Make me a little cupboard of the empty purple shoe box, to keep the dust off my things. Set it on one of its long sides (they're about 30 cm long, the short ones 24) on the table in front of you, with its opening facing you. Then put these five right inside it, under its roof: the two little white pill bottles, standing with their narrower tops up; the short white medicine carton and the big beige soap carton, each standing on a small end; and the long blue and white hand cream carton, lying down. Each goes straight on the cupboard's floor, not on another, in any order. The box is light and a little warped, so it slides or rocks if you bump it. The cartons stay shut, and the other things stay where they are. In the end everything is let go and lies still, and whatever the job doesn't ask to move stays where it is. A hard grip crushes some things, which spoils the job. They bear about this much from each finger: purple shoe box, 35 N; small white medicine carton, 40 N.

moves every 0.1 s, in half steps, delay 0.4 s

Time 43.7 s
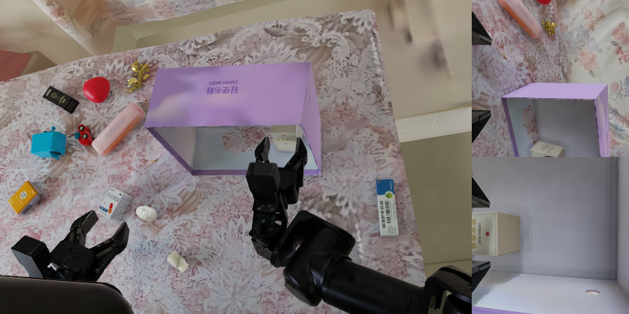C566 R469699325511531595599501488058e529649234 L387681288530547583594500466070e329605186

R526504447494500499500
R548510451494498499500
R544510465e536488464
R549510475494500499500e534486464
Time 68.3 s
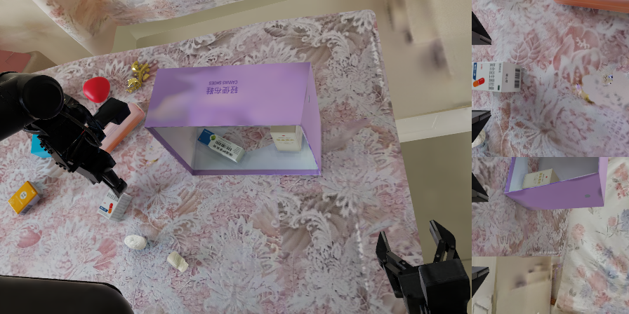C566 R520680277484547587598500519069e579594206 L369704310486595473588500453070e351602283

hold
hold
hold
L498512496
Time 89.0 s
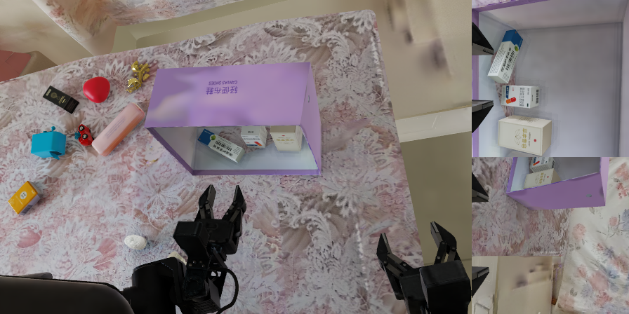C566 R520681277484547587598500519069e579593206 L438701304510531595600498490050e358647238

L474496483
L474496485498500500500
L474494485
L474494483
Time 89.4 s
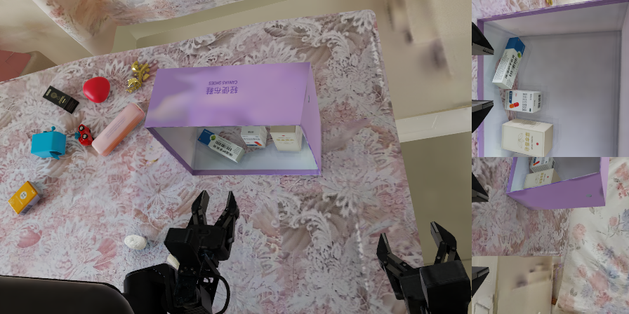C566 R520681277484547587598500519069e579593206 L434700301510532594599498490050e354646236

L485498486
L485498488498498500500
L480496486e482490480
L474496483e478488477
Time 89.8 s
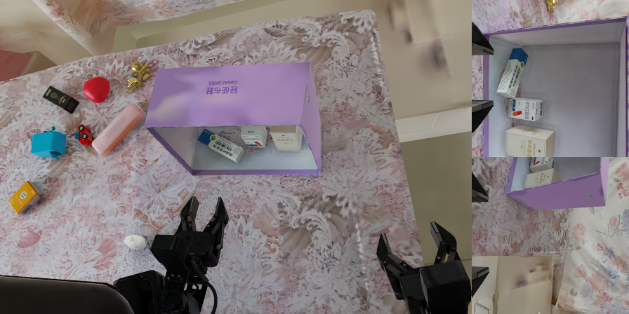C566 R520681277484547587598500519069e579593206 L429699298510532594600497490050e350644233

L472498483498500500500
L474496485
L476494485498500500500
L476494483
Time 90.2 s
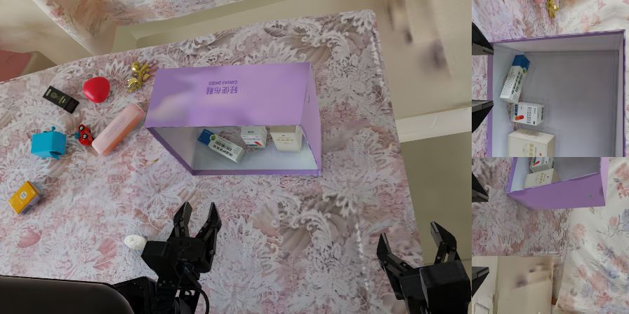C566 R520681277484547587598500519069e579593206 L425699296509533594600497491050e347642231

L476496483498500502500
L483498488
L483498488
L478498485498500500500
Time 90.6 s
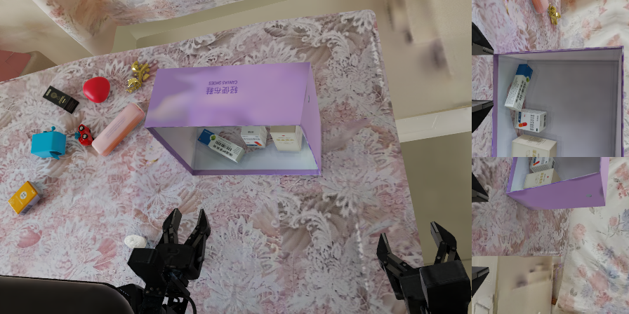C566 R520681277484547587598500519069e579593206 L420698293509534594600497491050e343639229

L474498483
L474496485496500502500e480482482
L474498483e480482480
L474496485
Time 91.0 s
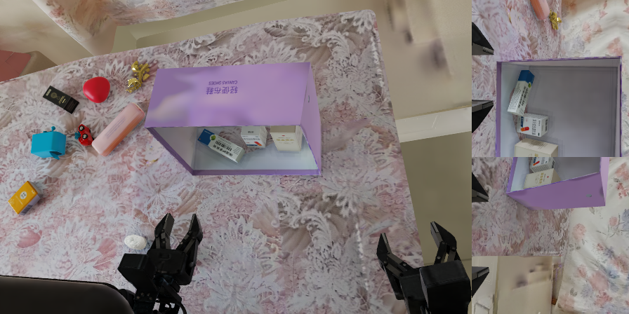C566 R520681277484547587598500519069e579593206 L416697290509535593600497491050e340637227

L474498485
L476496485498500500500
L483498490
L483500490
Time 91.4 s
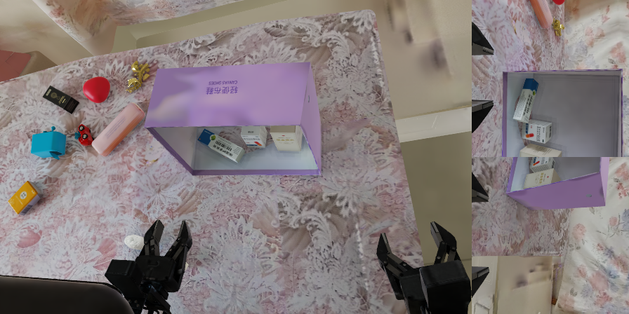C566 R520681277484547587598500519069e579593206 L411697287509537593600498492050e336633225

L479502488498500502500
L474504485
L474502485496500502500
L474504485
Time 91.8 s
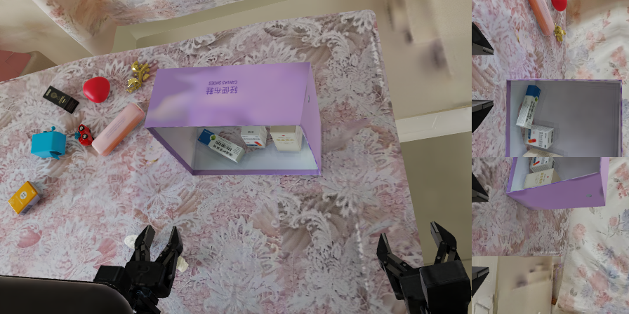C566 R520681277484547587598500519069e579593206 L407697285508537592600498492050e334630224

L474502485
L474504485496502500500
L472506485
L481504490
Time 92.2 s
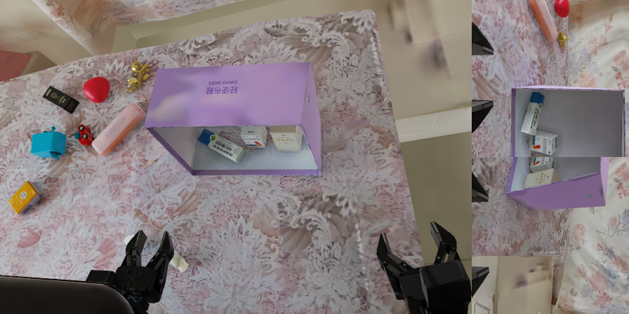C566 R520681277484547587598500519069e579593206 L402697282508539592600499492050e331627223

L481506490498500502500
L477506489
L471510489498500504500
L473512489
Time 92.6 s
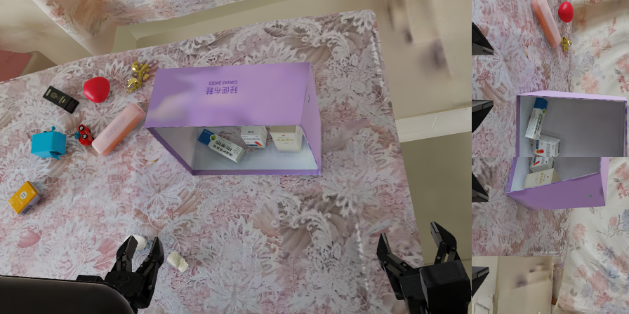C566 R520681277484547587598500519069e579593206 L397698279508540591600498492050e329624223

L477510489496500502500e493488487
L477510489e493488487
L477506491
L481506492
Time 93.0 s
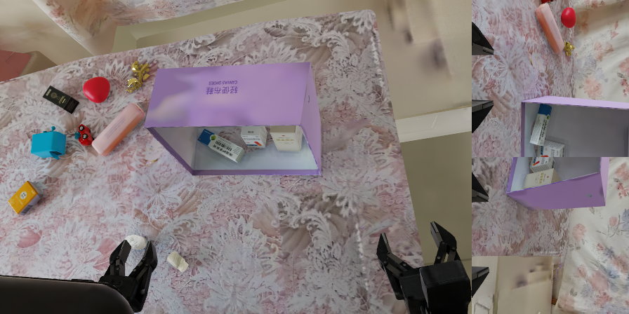C566 R520681277484547587598500519069e579593206 L392699278508541591600499492050e328622222

L483506494
L485506494498500502500
L486506496
L489504495
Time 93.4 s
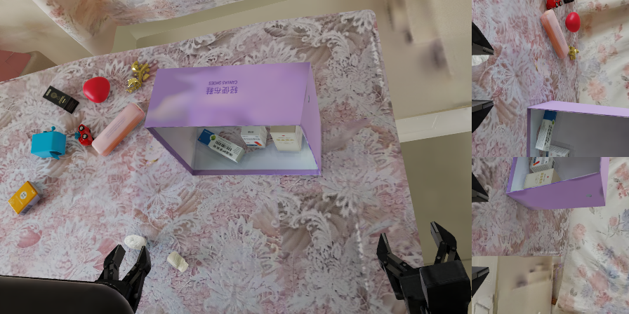C566 R520681277484547587598500519069e579593206 L388700276508543590600499492050e327620220

L489504495
L489504495
L490504497498502500500
L491504495
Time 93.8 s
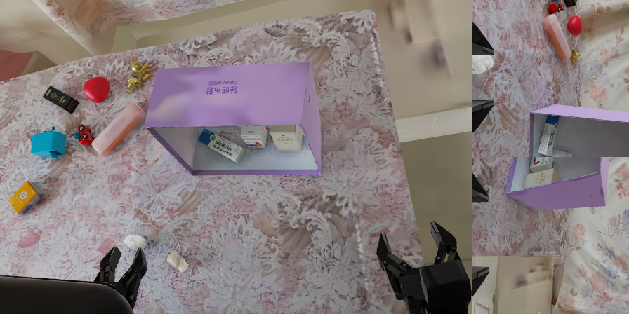C566 R520681277484547587598500519069e579593206 L386701275507543590600499492050e326620220

L491504495
L493504495
L492504497
L490504497
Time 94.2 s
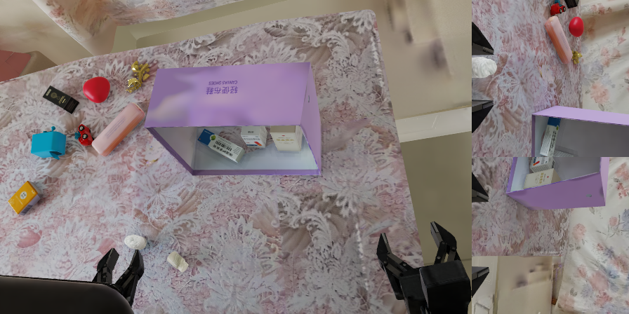C566 R520681277484547587598500519069e579593206 L384702274508544590600499492050e326619220

L490504497498500502500
L491504495
L493502495
L493504495
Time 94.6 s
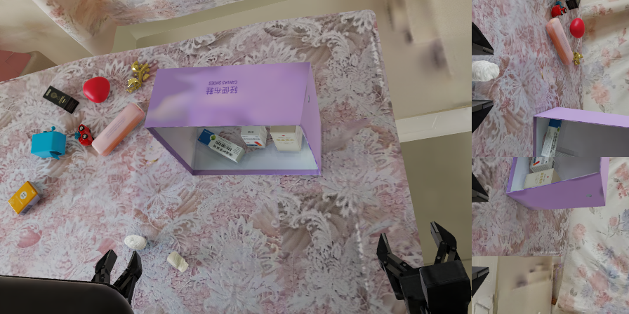C566 R520681277484547587598500519069e579593206 L383702273508544589600499492050e325619220

L490504497
L494502497
hold
hold
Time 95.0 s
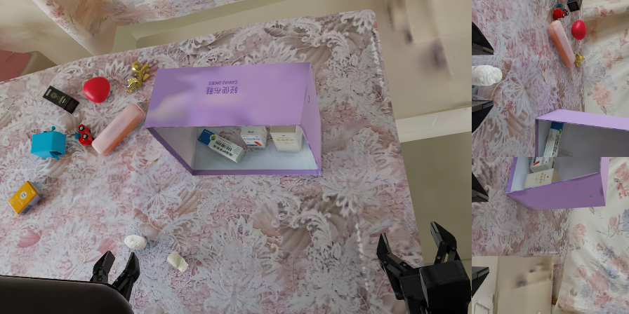C566 R520681277484547587598500519069e579593206 L381703273508545589600499492050e325618220

hold
L499510508
L500518514
L504520521
L504518521
L502510516
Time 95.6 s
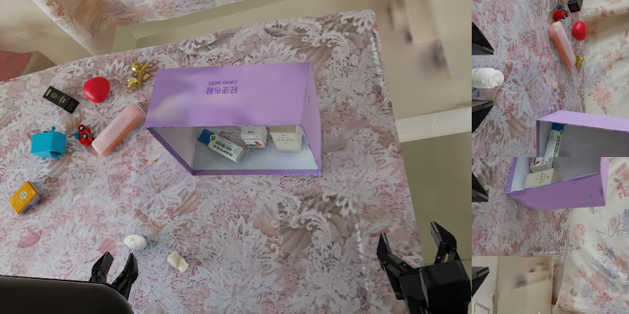C566 R520681277484547587598500519069e579593206 L381703273508545589600499492050e325618220

L502510514
L502512514
L502512516
L500510514
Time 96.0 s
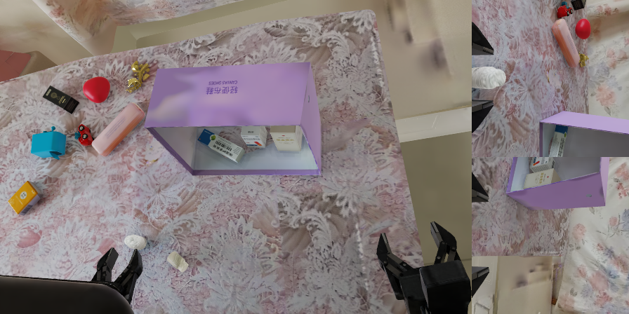C566 R520681277484547587598500519069e579593206 L381707275508545589600499492050e327621220

L500510514
L501510512
L503508512
L503506512
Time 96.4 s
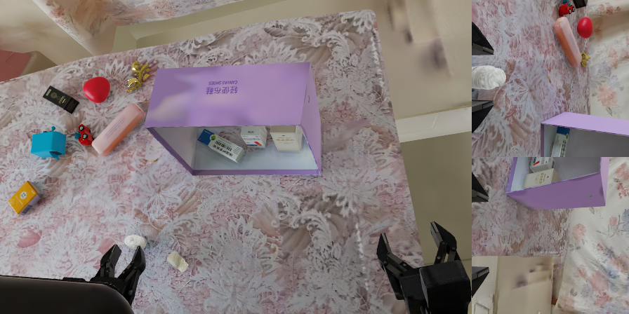C566 R520681277484547587598500519069e579593206 L381710277508545589600499492050e328622220

L501504510
L501504508
L501504508
L501504508
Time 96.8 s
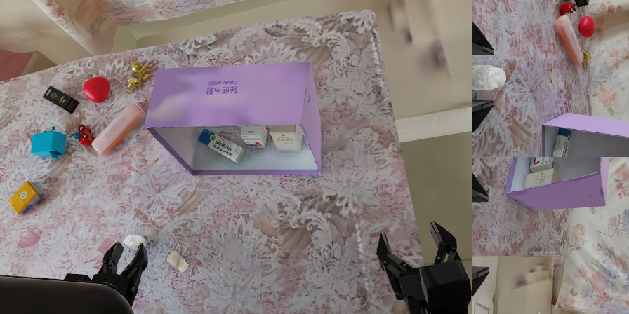C566 R520681277484547587598500519069e579593206 L381712279508545589600499492050e329624220

L501506510
L501506510
L501504510
L501504508
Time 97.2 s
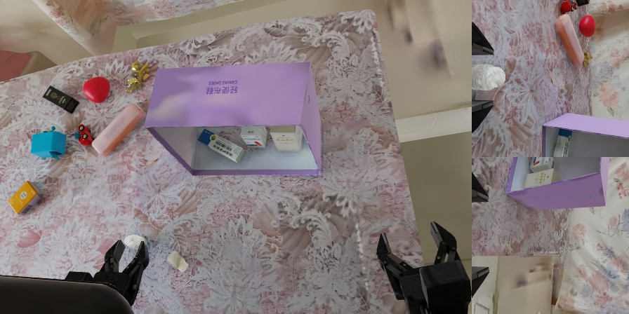C566 R520681277484547587598500519069e579593206 L381713280508545589600499492050e329625220

L501506508
L501506510
L501504510
L501504508
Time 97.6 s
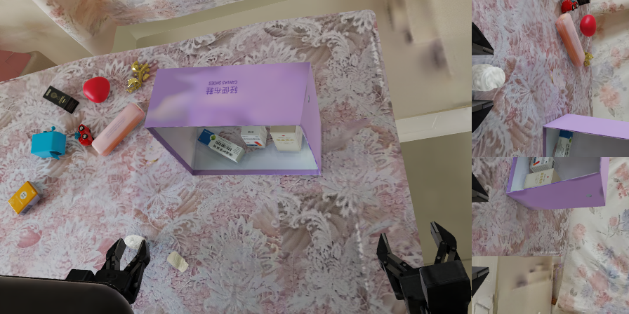C566 R520681277484547587598500519069e579593206 L382714281508545589600499492050e330626221

L501502506
L500500504
L500498504
L500498504
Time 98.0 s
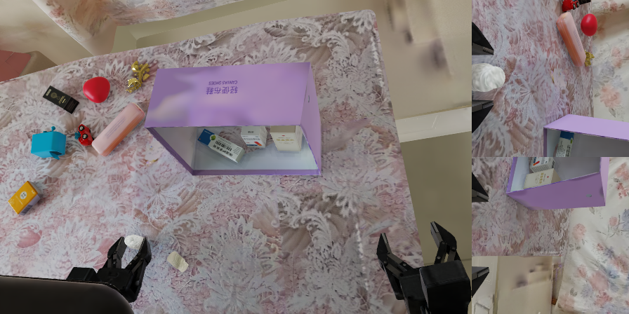C566 R520681277484547587598500519069e579593206 L382715282508545589600499492050e330626221

L500498504
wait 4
L502500500498500500460
L502500500498500500460
L500500500500500500462
L500500500500500500472
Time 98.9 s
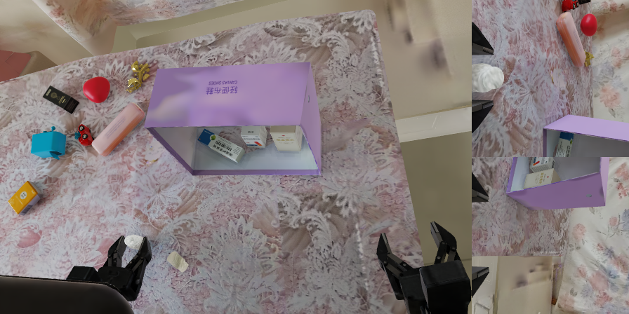C566 R520681277484547587598500519069e579593206 L382715282508545589600500492050e331627221

L500500500500500500472
L500500500500500500472
hold
hold
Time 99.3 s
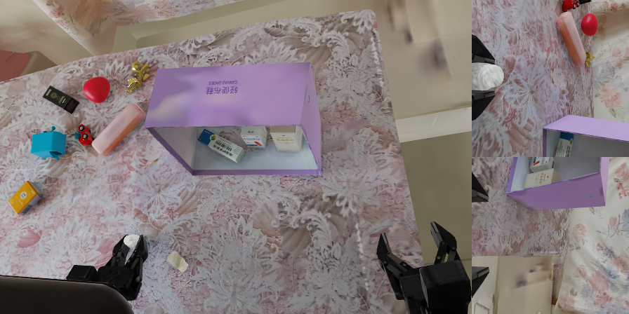C566 R520681277484547587598500519069e579593206 L382715283508545589600499492029e330626221

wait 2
L504476500
L508452503
L517460508
L523480511
L527486513
L526486515
L526486515500502498490
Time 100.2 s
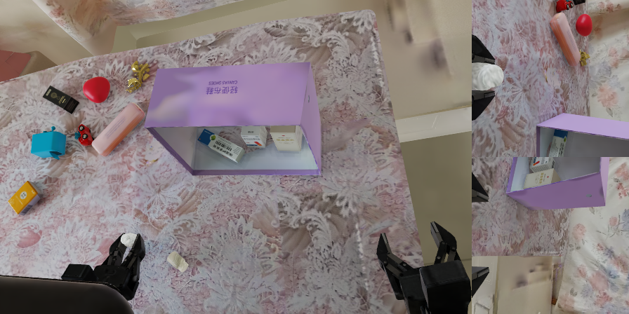C566 R520681277484547587598500519069e579593206 L383710283507546589600500492029e328623222

L523488513
L523494513
L525498513
L528498515
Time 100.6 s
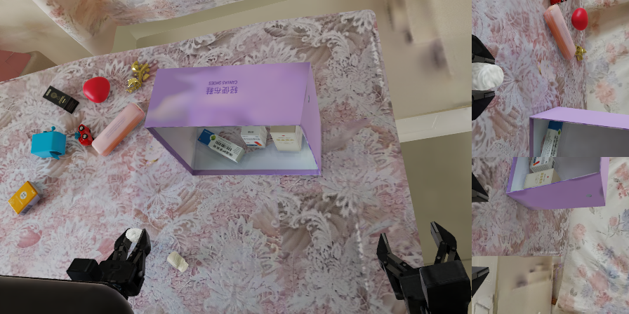C566 R520681277484547587598500519069e579593206 L388707285508546589600500491029e328623223

L528498515502500500490
L528498515
L526500515500502500490
L526500515e511514493
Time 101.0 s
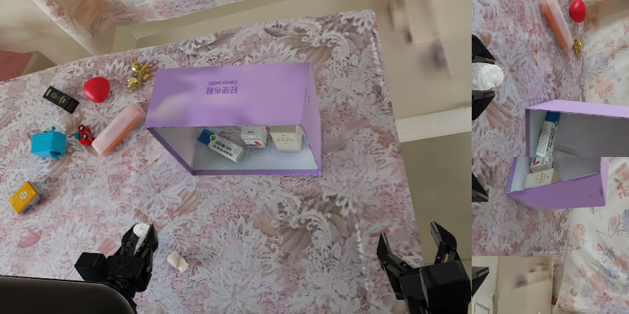C566 R520681277484547587598500519069e579593206 L393706287509546588600499490029e329625224

L526498515e511516493
L527498511
L529500511
L528498515
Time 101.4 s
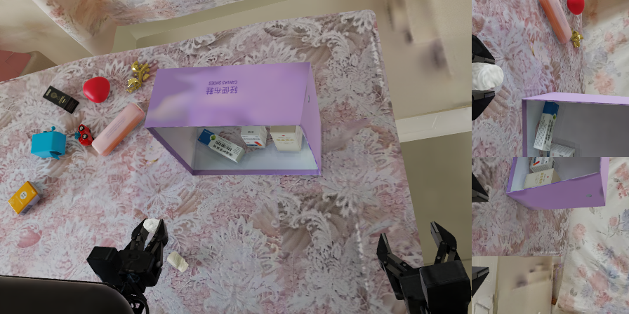C566 R520681277484547587598500519069e579593206 L398707290509546588599500489029e332628225

L528498515500502498490
L526498515
L528498515
L528500515
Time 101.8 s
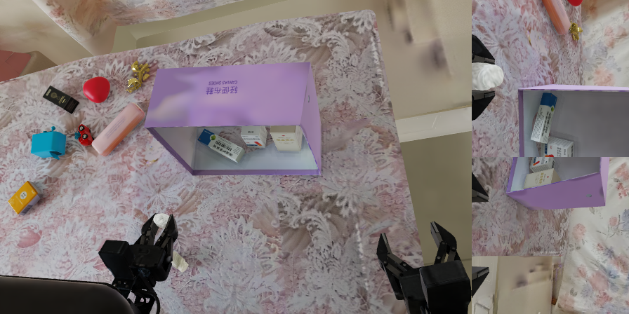C566 R520681277484547587598500519069e579593206 L403707292510546588599500489029e334631225

L526500515
L522500515
L524500515502500500490
L524502515
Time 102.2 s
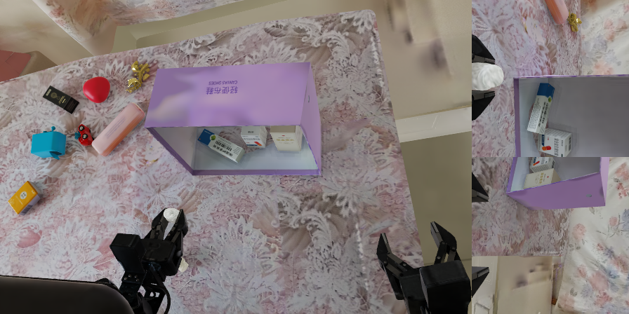C566 R520681277484547587598500519069e579593206 L409707295511546588599499488029e337634226

L524502515500502502490
L524500515
L526498515e519516494
L529500513e521518492
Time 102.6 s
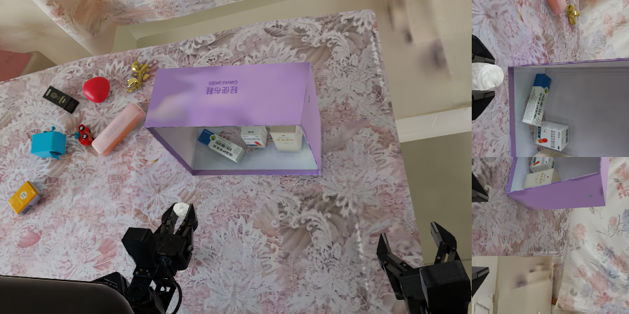C566 R520681277484547587598500519069e579593206 L414707297512545588599499487029e340637227

L525502511
L525502513
L524500517502502500490
L524500515
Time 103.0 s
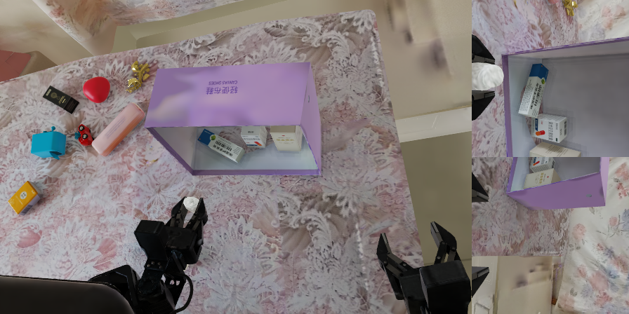C566 R520681277484547587598500519069e579593206 L420707300512546588599500486029e343639228

L527502513
L529502513
L527500513
L525502513
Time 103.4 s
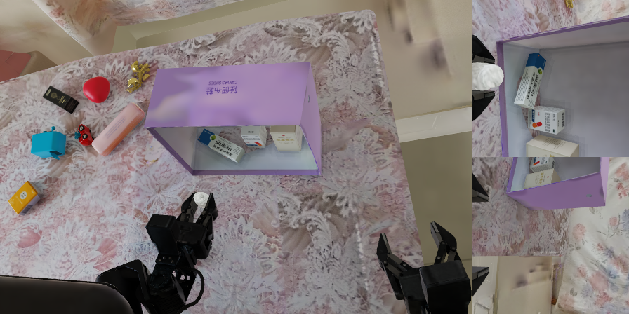C566 R520681277484547587598500519069e579593206 L425707302513545588599500486029e347642228

L525502513500502500490
L525502513
L527502513
L529502511e525514497
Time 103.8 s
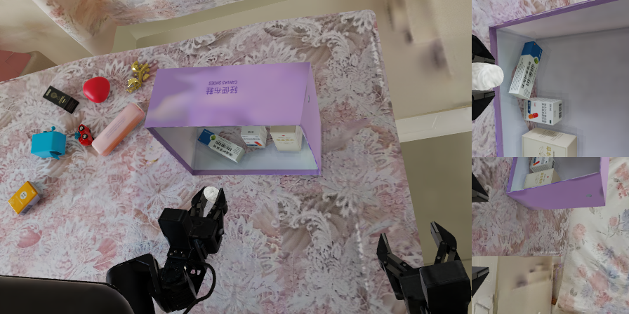C566 R520681277484547587598500519069e579593206 L431708305513545588599500485029e351645230

L527502511e525514497
L525502511
L523502511
L521500512500502500490
